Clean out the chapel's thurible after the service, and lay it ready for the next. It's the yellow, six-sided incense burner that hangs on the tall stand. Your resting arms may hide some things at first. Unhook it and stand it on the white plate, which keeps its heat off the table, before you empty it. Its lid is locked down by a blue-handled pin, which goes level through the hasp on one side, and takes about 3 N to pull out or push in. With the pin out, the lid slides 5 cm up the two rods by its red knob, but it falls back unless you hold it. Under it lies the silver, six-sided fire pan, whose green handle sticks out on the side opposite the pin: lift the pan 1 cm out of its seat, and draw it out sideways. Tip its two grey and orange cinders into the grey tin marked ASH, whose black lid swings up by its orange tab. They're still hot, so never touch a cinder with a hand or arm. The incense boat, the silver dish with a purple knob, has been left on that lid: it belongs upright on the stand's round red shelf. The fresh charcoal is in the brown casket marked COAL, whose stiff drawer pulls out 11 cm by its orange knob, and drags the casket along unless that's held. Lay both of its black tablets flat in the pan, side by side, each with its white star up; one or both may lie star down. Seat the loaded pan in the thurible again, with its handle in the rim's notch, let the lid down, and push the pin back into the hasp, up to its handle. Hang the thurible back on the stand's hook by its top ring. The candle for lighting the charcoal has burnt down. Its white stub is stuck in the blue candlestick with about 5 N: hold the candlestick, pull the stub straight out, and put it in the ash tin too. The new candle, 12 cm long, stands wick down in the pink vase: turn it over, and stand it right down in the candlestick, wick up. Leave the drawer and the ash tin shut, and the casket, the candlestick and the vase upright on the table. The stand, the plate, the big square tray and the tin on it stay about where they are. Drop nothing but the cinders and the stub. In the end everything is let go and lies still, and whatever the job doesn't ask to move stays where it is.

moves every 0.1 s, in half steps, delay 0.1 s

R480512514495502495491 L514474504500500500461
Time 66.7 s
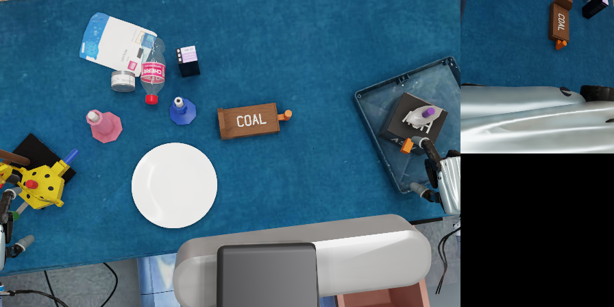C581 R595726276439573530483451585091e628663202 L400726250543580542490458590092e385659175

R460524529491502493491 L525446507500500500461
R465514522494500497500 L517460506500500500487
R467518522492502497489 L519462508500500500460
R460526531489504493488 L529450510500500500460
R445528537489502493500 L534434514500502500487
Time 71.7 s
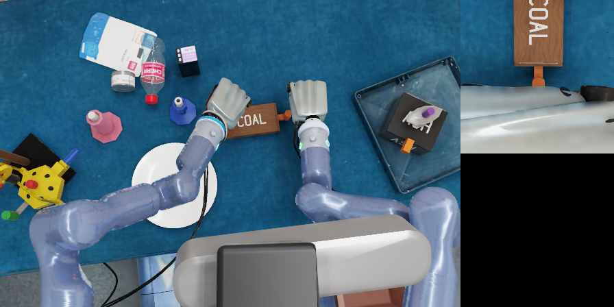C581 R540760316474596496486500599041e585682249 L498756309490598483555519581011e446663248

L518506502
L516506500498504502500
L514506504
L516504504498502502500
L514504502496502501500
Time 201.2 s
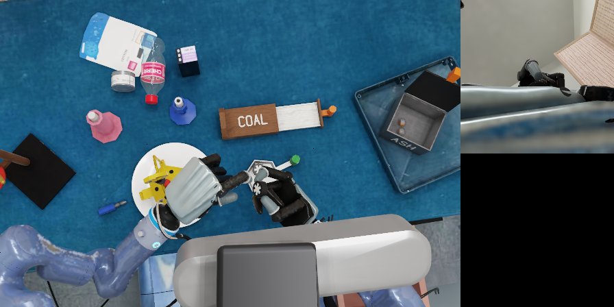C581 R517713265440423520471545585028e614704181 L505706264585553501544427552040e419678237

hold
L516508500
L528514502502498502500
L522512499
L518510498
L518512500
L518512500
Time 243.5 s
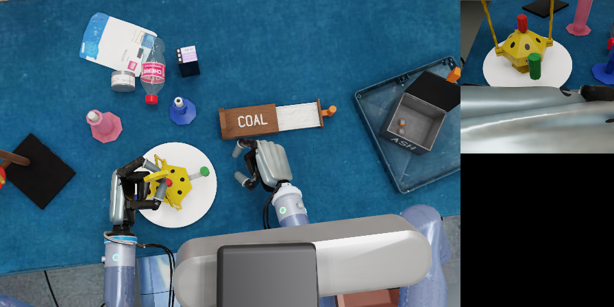C581 R506753282414551494493501600033e586698241 L466728271591500541459500591017e403696208

hold
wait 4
L498476500
L496452499
L466452496502492498490
L438468492502484498490
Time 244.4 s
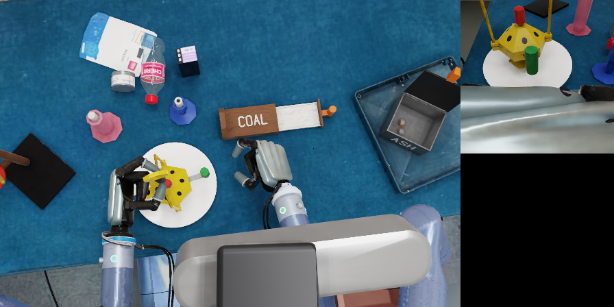C581 R506753282414551494493501600033e586698241 L466725271591501541459501591017e402694208

L441484491502484502490
L443486489502486502490
L435488486500484500490
L429490487500482500490
L431490485502482500490
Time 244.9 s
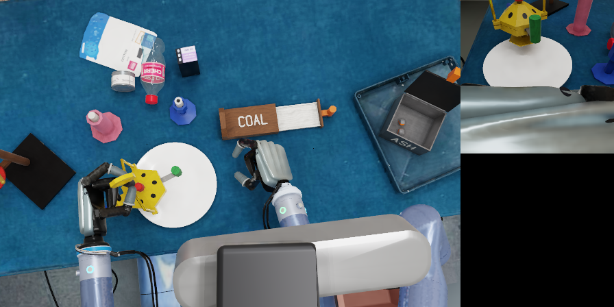C581 R506753282414551494493501600033e586698241 L450720268584501554446501584018e396690202

L429490485502482502490
L431492485500482502490
L429490485500482502490
L427490485500482500490
L429490485500482502490
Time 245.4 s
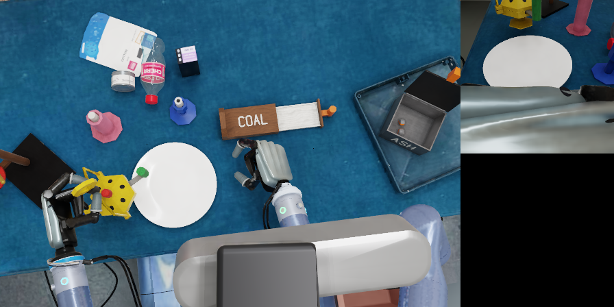C581 R506753282414551494493501600033e586698241 L433719264575501566434502575018e392685194

L431492485500482502490
L427490487502482500490
L429490487502482502490e486472464
L438490492499486504490e488474470
L448492495500488502490
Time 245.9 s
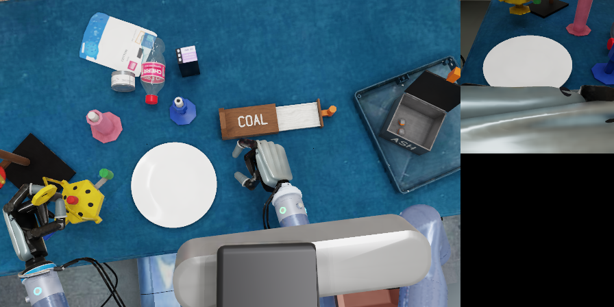C581 R506753282414551494493501600033e586698241 L416718261564502577423502564018e388679188

L458492499500490502490
L466494498500492500490
L474494499
L481494504
L483494510
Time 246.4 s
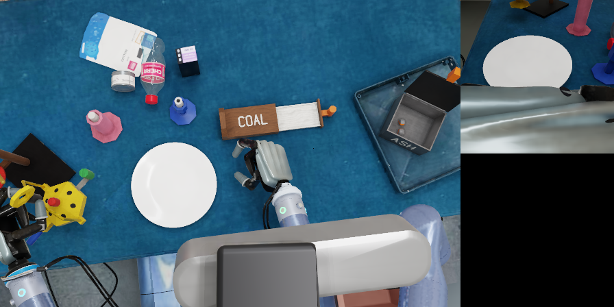C581 R506753282414551494493501600033e586698241 L407717260558503581419502558018e387674185

L487494510
L489496511
L489496511
L487494510
L489494507
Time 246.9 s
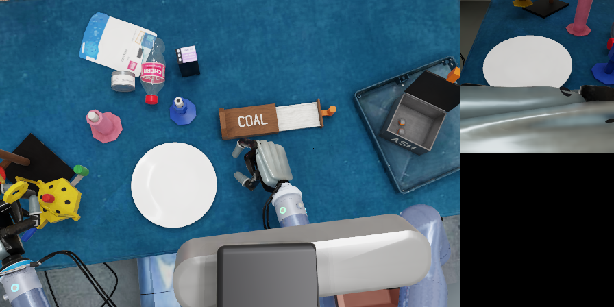C581 R506753282414551494493501600033e586698241 L404717262558503581419503558018e386672186

L494494503
L498494502
L500494502
L500494502
L500494502
L500494502
L500494502
L498496502
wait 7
L498498504500498500490
L493498507500496500490
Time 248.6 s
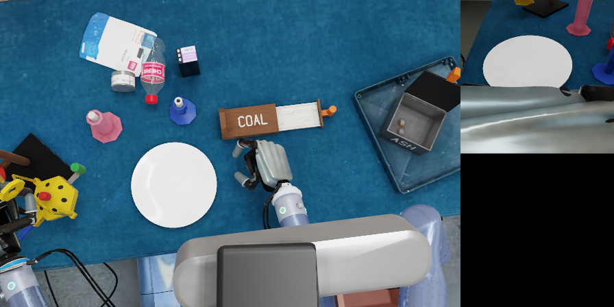C581 R506753282414551494493501600033e586698241 L403716263558503581419502558018e386670186

L491498507500494500490
L491500507
L491500507
L491502507
L489502507
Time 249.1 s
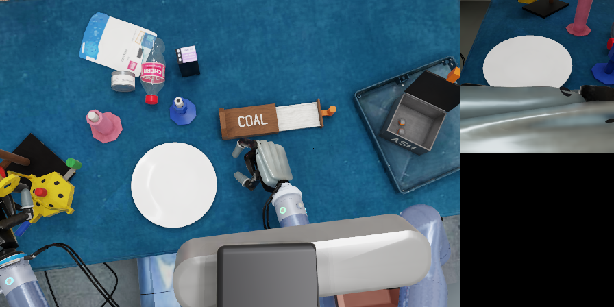C581 R506753282414551494493501600033e586698241 L401716265556503583417501556018e386670187

L489502509
L491502507
L491504507
L489506507
L489506507
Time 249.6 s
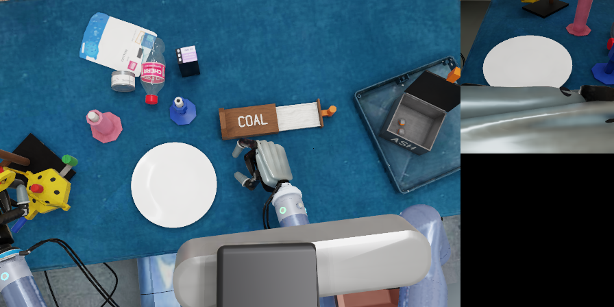C581 R506753282414551494493501600033e586698241 L398716267556503583417501556018e385669188

L491506507
L491506507
L491506507
L491508507
L491508507
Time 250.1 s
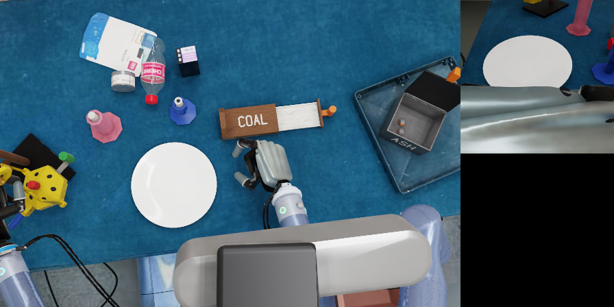C581 R506753282414551494493501600033e586698241 L396718269556503583417501556018e385668189

L491508505
L494510503
L496514501
L500514500
L502516500
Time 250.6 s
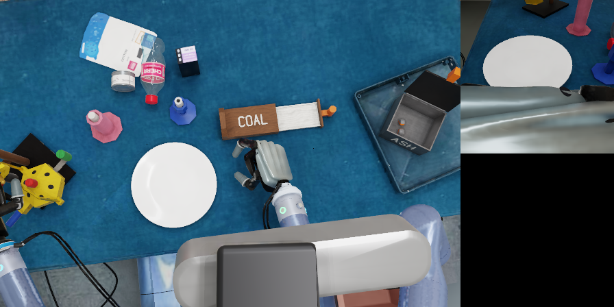C581 R506753282414551494493501600033e586698241 L394719270556503583417501556018e385668189

L502516500
L500516498
L500500500500500500490
hold
hold
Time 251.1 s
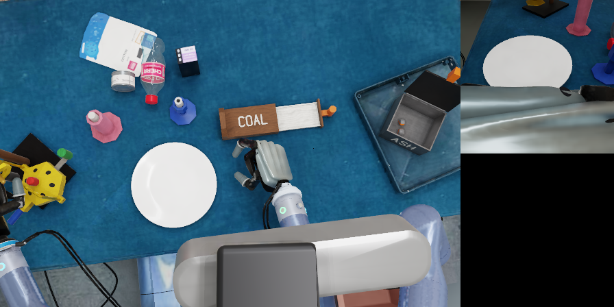C581 R506753282414551494493501600033e586698241 L394720271556502583417500556018e386670190

hold
hold
L500502500500500500531
L500502500500500500531
L500502500500500500520
L498504500500500500506
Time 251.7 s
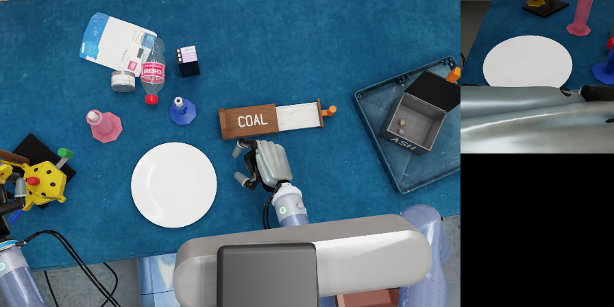C581 R506753282414551494493501600033e586697241 L394720271556502583417500556035e386670190

hold
L500504498
L502504498
L502504498
L502504498
L500504498
L500504498
L500504498
L500504498
L500504498
L500504498
L500504498
hold
R524504515501500490500 L487502478
R551506531502500482500 L471500458
R541504527502500486500 L474502466
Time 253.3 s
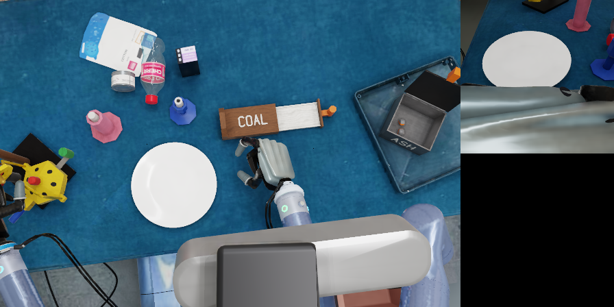C581 R509754284417555494493501600034e587696242 L393720268556500583417501556036e386670188

R537504525500498486500 L482500469
R549506530500498482500 L482498465
R561506540503500478500 L473500456
R539504525502498486500 L483500472
R539504523502498486500 L519498480497502506483
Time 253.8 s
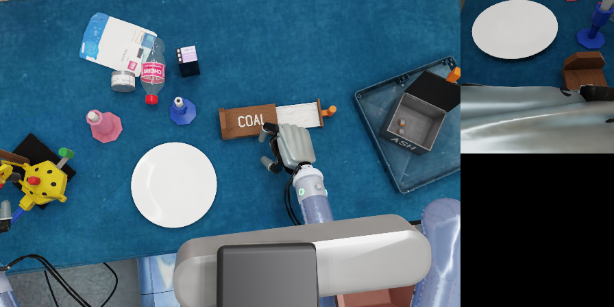C581 R521755291426567494492500600034e592688244 L388720260556501583417500556036e385666182

R551508531502498482500 L549492480497506508483
R563508540503500478500 L558490475497506506494
R541506523502500484500 L536494484
R539506523502498486500 L542494489499502506487
R551508531500498482500 L560494489497504510487
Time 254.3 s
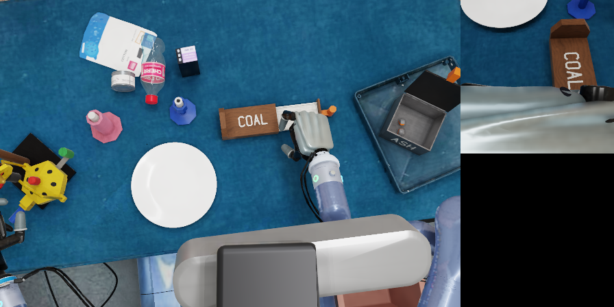C581 R533756298437577494491500600034e596680245 L397719255559508581419497559021e385669179

R565506541503500478500 L570492489497506508500
R539504525502498486500 L543494491498504504500
R539506523502498486500 L540498503497506508500
R551508531503498480500 L553502511494508517500
R563506540503500476500 L565500514494512515500
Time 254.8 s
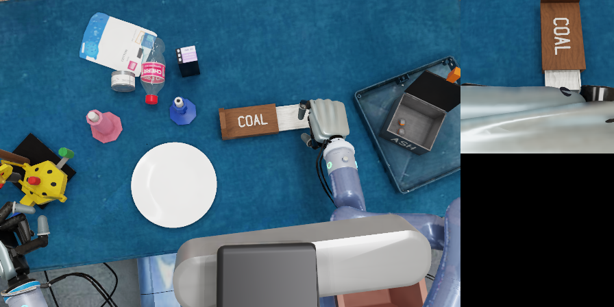C581 R546758306449586495489500599034e597675245 L411719253562518577423491564011e387676179

R539504525500498486500 L541500509497508508500
R537504525502498486500 L532504516497506510500e508522501
R551508531502498482500 L535508525494510517500e509524507
R562506538503498478500 L543506530494512515500
R537504523502498486500 L528502520497508510500
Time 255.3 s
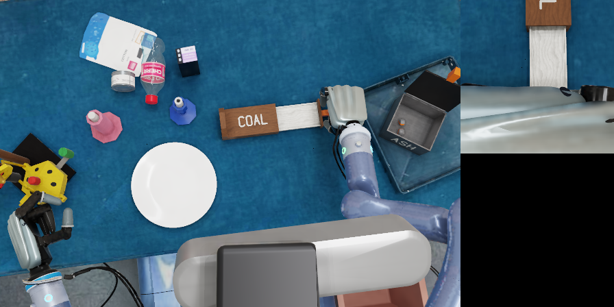C581 R559760314464593496488500599034e598672246 L422721258564532570431485571011e390683183

R530504520502500488500 L533506528494510513500
R537506525502498486500 L541514543489514525500
R528502518501500490500 L532506534494510513500
R508502503 L532508532494510513500
L539518543489516527500
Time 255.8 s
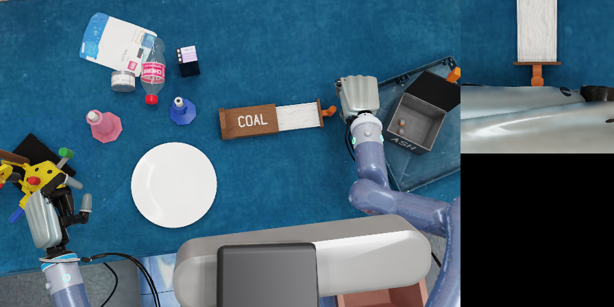C581 R567760319474597497488500599034e597671246 L430723265564547561441480578011e392687193

L532508534494512515500
L532508534494510515500e512504534
L539516543489514527500
L532506532494512513500
L532510532494512515500
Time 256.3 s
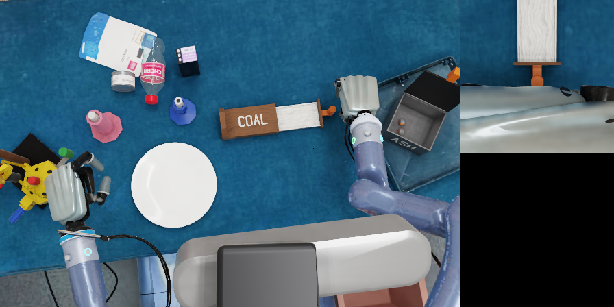C581 R567760319474597497488500599034e597671246 L438727274560563549454477586011e395688203

L539518545489514527500
L534506535492512515500
L532508532492512515500
L537516543489514527500
L532506534494510515500
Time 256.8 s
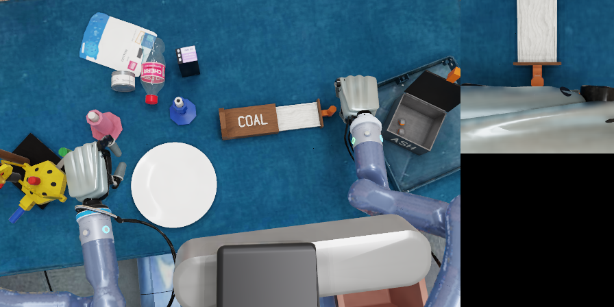C581 R567760319474597497488500599034e597671246 L446731283551578536469478592011e400686215

L534510533494512513500
L539520543489516525500
L536508533492512515500
L537510529494510515500
L542522538491512525500
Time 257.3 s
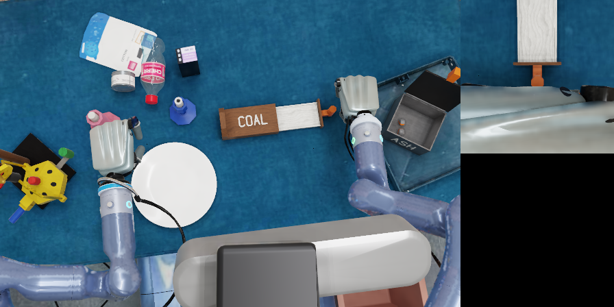C581 R567760319474597497488500599034e597671246 L455734292540588525483481597011e408683226

L540516531492512515500
L541520527492510513500
L546530534491512521500
L551526531492514517500
L549528524492512515500
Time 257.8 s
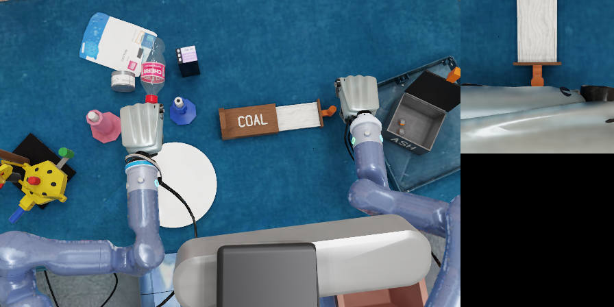C581 R567760319474597497488500599034e597671246 L465741300525596514496486599011e418681235

L551536525492510517500
L561540524492512517500
L540524515495508509500
L537524513495506509500
L536530515495506511500
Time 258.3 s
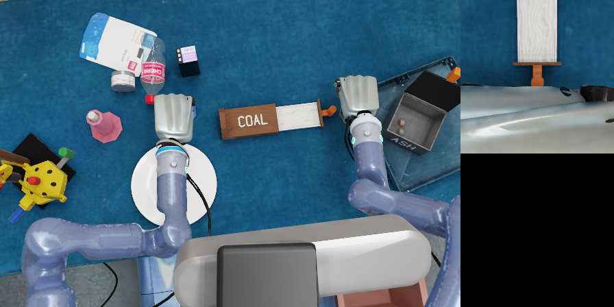C581 R567760319474597497488500599034e597671246 L476748305514599507506492600011e430682240

L545530512495508509500
L535524510495506507500
L529520508495504505500
L518510504
L514508504500502502500
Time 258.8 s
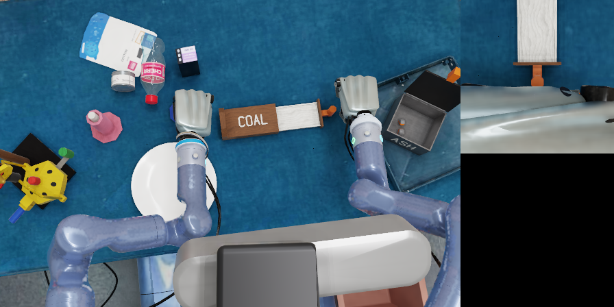C581 R567760319474597497488500599034e597671246 L483755308505600502510497599011e440684241

L511508505499502504500
L516510504498504504500e523490507
L514508504e523488507
L509506505499502504500
L509506505499502506500
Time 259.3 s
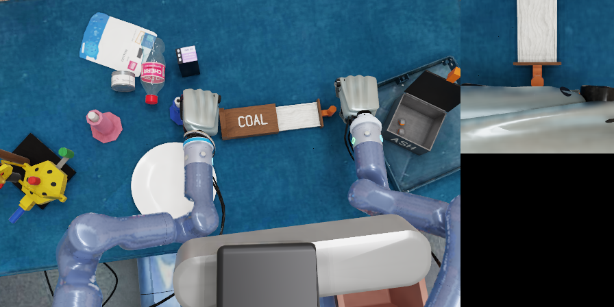C581 R567760319474597497488500599034e597671246 L486757309502600501512499599011e445683242

L514510504
L510506501
L504502501
hold
hold
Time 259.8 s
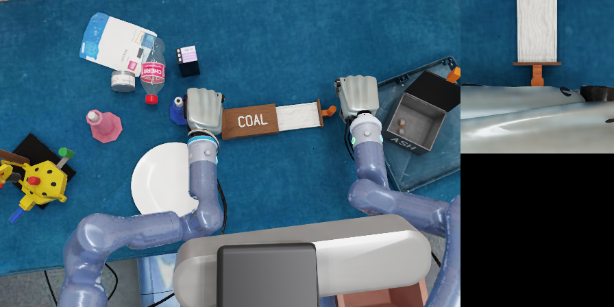C581 R567760319474597497488500599034e597671246 L488759310500600501513499599011e448684242

hold
R496514499 L508518501
R492526499 L512534502
R492524497 L510530497
R498520500 L508524499
R498520502 L508524501
R496522498 L508524499e525502497
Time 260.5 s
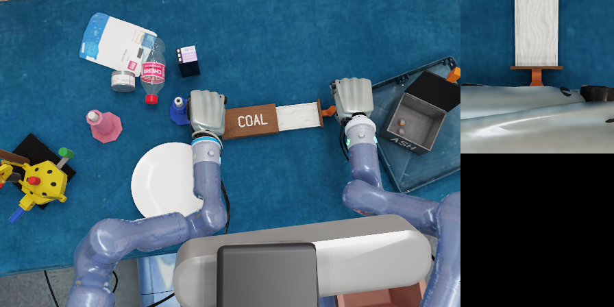C581 R566765319474597497488500599034e595675246 L489764310501600501513499599011e451688240

R496518498 L506518499e522498499
R500514500 L502508500
R500512500
R498514498
R498514498
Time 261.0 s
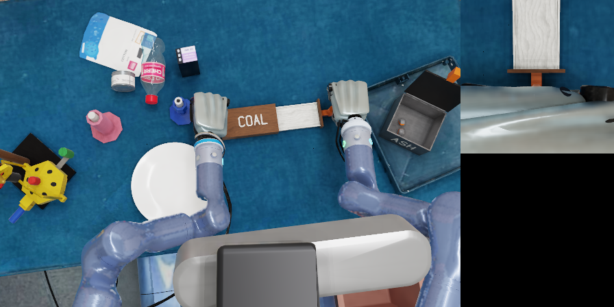C581 R565769319475597497488500599034e593679246 L491768310500600501513499599011e455688239

R500512498
R502508500500500502463 Le507490505
R502504500500500502463 Le507490505
R502502500500500500489 L498498502
R502500498500500500489
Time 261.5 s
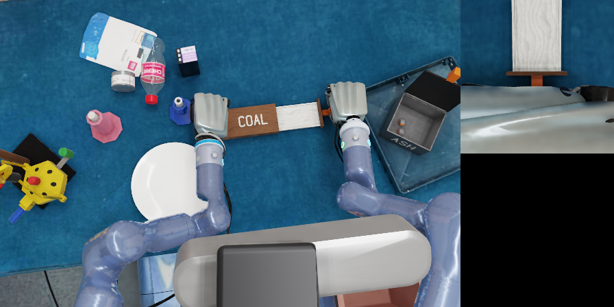C581 R564771319474596497487499599016e593681246 L491768310500600500513500599011e456687240

R502500498500500500489
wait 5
R476502497
R452502494
R429500491
R421500488
R425500489
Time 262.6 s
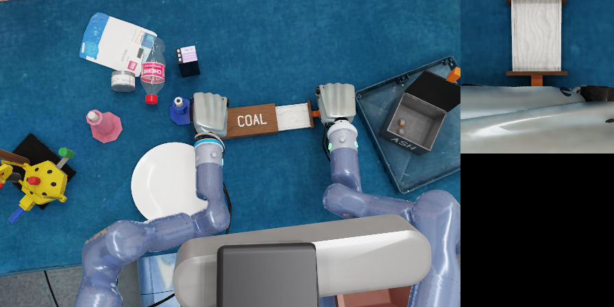C581 R556771318475597498488499599016e588682248 L490768310500600501513499599011e456687240

R433500491
R444500493
R454500494
R464500495
R468500496
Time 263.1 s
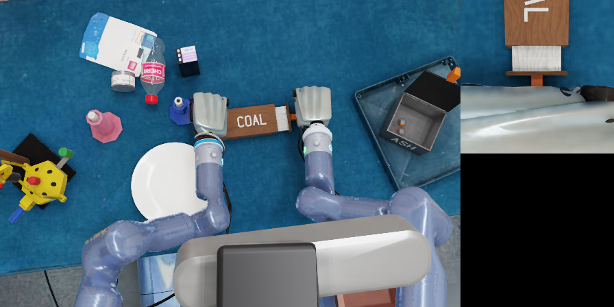C581 R544771316475597498488499599016e580685250 L490768310500600501513499599011e456687240

R472500496
R476500497
R478500497
R476500497
R476500497
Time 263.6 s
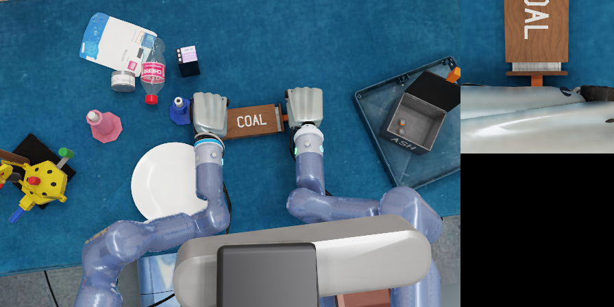C581 R539771316474597498488499599016e576686250 L490768310500600501513499599011e456687240

R480500497
R488500498498498502528
R490500499498498502528
R492500499500500500517
R496498499500500500505
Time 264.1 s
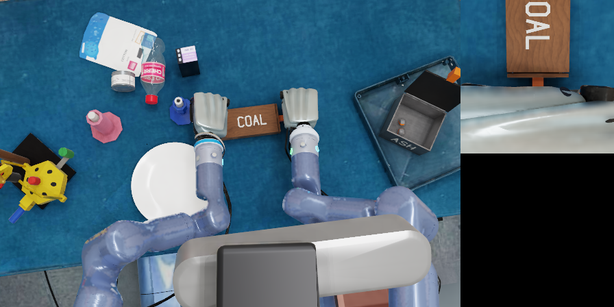C581 R537771315474597497487500599032e575686250 L490768310500600501513499599011e456687240

R496498501
R496498501
hold
hold
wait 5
R506476501 L494474499
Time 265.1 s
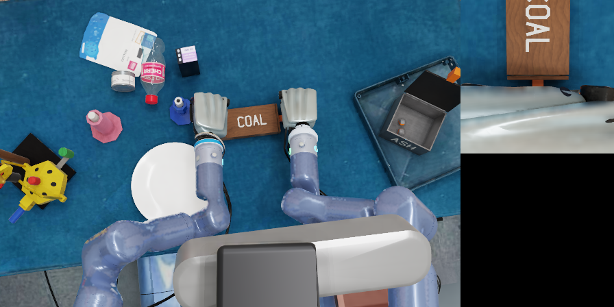C581 R536771315474596496487500599033e575685251 L490768310500600501513499599011e455686240

R514452502 L488450498
R497440508501500508500 L477426507503494492520
R475442509500500516500 L471418508504490482520
R447462507497500522500 L471426508505486478536
R435478506497500526500 L471436508505486478531
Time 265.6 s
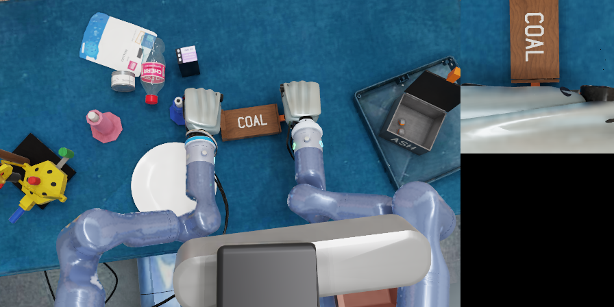C581 R534760316467594496487500599033e579678252 L488754309509600501510498599029e447678244

R439490502495498524500 L477450505504488480516
R439490504497498524500 L473458509504488480505
R433488506497498526500 L468464510505488476500
R437490502497498522500 L466470510504488480500
R439490504497498524500 L462480511504488480500
